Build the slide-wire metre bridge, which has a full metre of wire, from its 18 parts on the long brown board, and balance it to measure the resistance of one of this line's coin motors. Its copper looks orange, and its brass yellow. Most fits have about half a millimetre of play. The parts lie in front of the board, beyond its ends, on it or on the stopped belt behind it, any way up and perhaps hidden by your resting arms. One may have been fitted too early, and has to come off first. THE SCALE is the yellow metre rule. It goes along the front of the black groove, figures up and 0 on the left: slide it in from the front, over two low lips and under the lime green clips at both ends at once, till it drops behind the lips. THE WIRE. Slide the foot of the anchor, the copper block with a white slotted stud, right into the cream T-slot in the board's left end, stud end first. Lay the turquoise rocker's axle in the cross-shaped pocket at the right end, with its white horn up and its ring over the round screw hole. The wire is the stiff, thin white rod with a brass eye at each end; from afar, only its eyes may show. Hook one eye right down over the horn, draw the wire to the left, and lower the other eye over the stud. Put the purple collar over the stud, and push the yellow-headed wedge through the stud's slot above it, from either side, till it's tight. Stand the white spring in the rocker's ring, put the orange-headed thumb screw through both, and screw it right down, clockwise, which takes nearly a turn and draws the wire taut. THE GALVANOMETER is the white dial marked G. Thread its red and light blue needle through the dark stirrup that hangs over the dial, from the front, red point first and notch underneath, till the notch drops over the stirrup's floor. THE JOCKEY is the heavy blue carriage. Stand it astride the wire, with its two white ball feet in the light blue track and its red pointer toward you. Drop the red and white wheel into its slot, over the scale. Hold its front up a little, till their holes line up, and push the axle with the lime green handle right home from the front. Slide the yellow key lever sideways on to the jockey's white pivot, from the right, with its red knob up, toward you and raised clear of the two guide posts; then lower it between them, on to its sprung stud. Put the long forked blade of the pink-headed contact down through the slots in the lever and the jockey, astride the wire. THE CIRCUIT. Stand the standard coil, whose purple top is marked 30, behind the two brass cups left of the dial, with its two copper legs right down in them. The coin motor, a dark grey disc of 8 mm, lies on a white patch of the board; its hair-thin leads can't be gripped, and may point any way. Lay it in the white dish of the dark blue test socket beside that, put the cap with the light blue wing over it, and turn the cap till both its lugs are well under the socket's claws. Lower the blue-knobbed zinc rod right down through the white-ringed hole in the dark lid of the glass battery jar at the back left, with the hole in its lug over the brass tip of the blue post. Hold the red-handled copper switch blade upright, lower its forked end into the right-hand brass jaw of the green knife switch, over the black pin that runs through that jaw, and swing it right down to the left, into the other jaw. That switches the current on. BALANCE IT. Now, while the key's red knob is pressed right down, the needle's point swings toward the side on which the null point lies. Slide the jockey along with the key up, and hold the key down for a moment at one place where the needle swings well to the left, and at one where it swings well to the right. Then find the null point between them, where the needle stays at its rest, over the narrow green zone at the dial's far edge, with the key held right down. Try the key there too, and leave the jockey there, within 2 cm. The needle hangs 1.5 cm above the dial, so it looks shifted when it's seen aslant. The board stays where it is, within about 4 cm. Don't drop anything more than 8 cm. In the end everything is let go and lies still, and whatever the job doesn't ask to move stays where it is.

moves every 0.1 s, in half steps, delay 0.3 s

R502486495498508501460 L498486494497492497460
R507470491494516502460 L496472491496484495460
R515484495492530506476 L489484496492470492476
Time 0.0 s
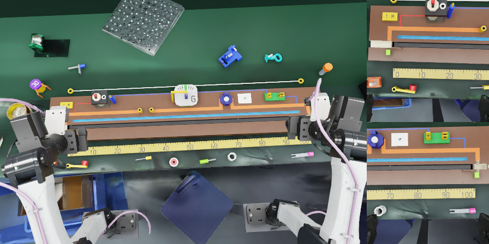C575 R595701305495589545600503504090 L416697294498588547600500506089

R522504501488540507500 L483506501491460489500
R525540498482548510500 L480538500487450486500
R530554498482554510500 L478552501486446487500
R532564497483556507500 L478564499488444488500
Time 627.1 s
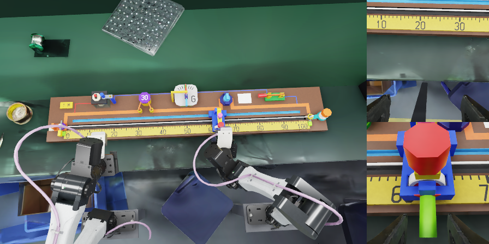C575 R538761308496564577600502504035 L438718280499591542600498506059

R502500499500500500465
R502500499500500500465
R502500499500500500486
R502500499500500500488
R502500499500500500488
R502500499500500500488
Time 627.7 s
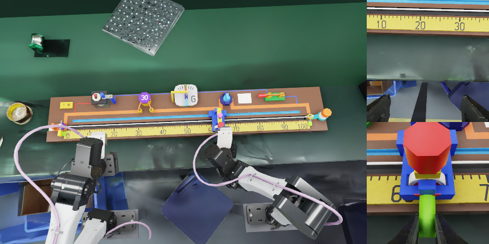C575 R538761308496564577600502504013 L438718280499591542600498506059

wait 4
R502500504
R500500511
R500500511
R500500511
R500500511
R499500507
R500500504
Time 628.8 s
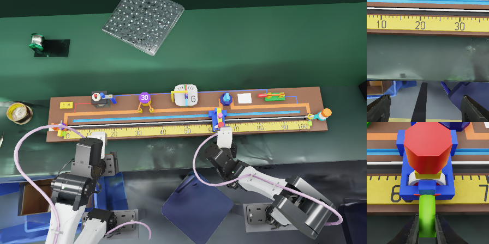C575 R539761308496564577600501504013 L438718280499591542600498506059

R500500504
R500500504
R500500504
R500500504
R500500504
R500500504
R500500504
R500500504
R500500504
R500500504
R500500504
R500500504
R500500504
R501500502500500500524
R502500499500500500524
R502498499500500500519
R498498494
R501492487
R506486478
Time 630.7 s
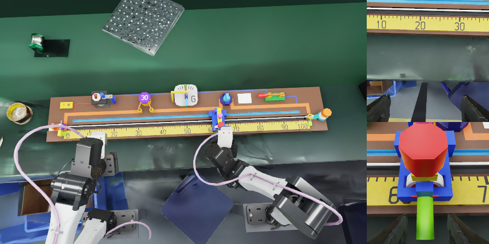C575 R539761309497564577600501504035 L438718280499591542600498506059

R504466463
R502450454
R500462461
R509480475499504494500
R512496488499506492500
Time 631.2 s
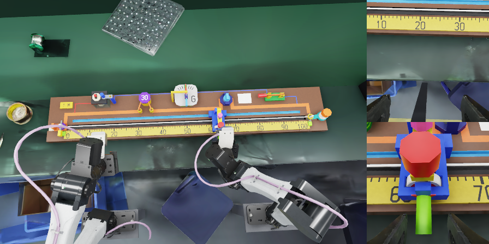C575 R539758307495564577600502505036 L438718280499591542600498506059

R508496492499504494500
R500492496
R499490498
R497490499
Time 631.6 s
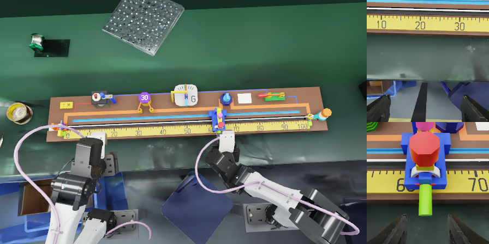C575 R540756303496565576600501505036 L438718280499591542600498506059

R500492500
R500494500
R500494500
R498496501
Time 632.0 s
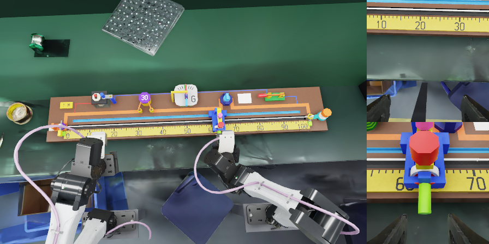C575 R539755303497565576600500504036 L438718280499591542600498506059

hold
hold
hold
R506470498500500500524
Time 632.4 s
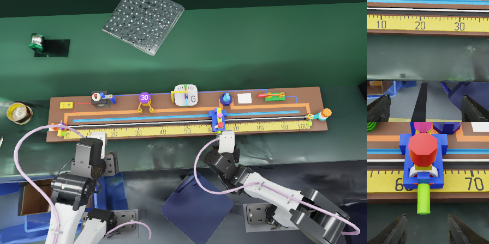C575 R540755303498564576600499504036 L438718280499591542600498506059

R513440494498500501524
R531424487489500496513
R550432480480500489500
R575454466465498480500
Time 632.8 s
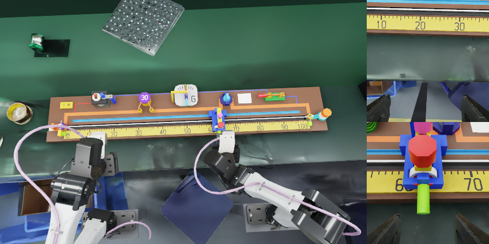C575 R540752303497564577600500504053 L438718280499591542600498506059

R593468458457498475500
R603466447451494478500
R605458441449492483500
R608454436447490488500
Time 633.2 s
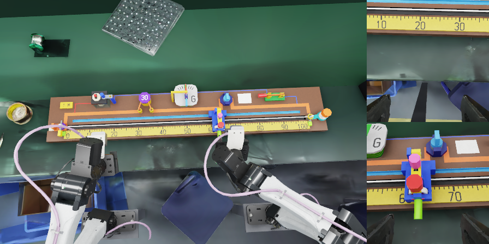C575 R545736302498566575600502501059 L438718280499591542600498506059

R601454432446486491500
R594456429448484496500
R585458429451482502500
R553488440460480502500
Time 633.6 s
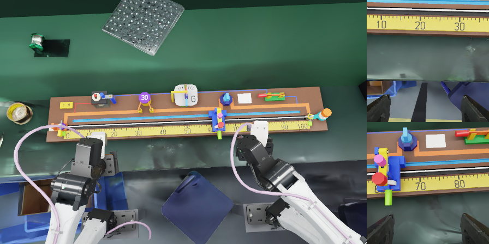C575 R562723299503577564600499498059 L438718280499591542600498506059

R521516454468478503500
R498538466473478503500
R498538479480484504500
R503536488485490505500
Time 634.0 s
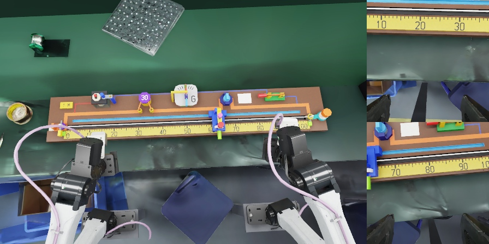C575 R577713293503585552600498497059 L438718280499591542600498506059

R501534491486490504500
R497526493489492505500
R493522494491492504500
R491520495491494504500
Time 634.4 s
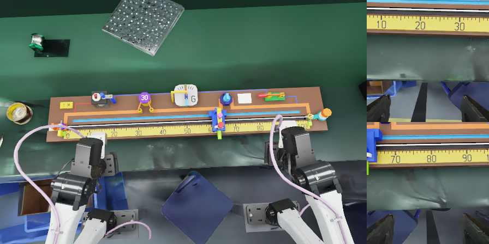C575 R578716290500589547600499502059 L438718280499591542600498506059

R493520494493494503500
R493520494493496503500
R494518496493496503500
R495510498
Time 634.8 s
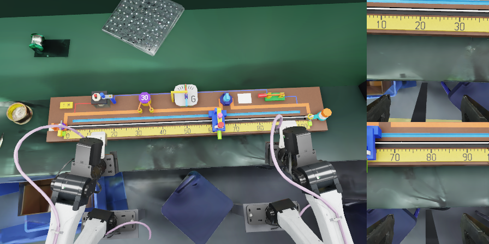C575 R579716290499589546600499504059 L438718280499591542600498506059

R498506501
R498504501
hold
hold
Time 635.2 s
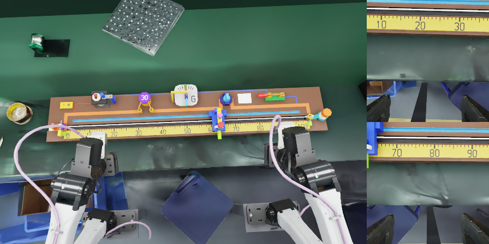C575 R578718289497590543600500506059 L438718280499591542600498506059

hold
hold
hold
hold
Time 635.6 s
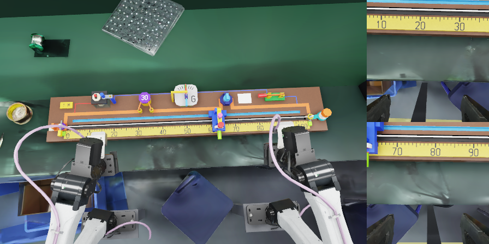C575 R578719289497591542600501506059 L438718280499591542600498506059

hold
hold
hold
hold
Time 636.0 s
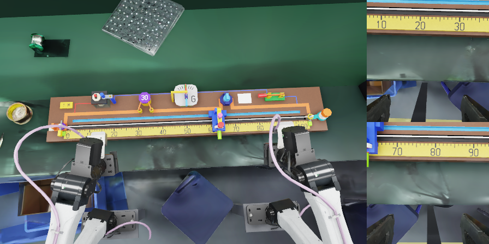C575 R578719289497590542600501506059 L438718280499591542600498506059

hold
hold
hold
hold
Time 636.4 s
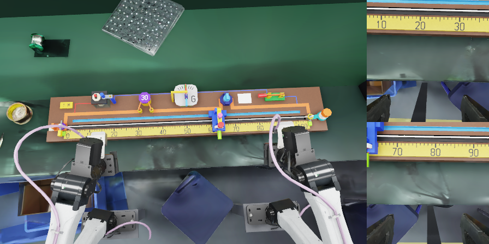C575 R578719289497590543600501506059 L438718280499591542600498506059

done
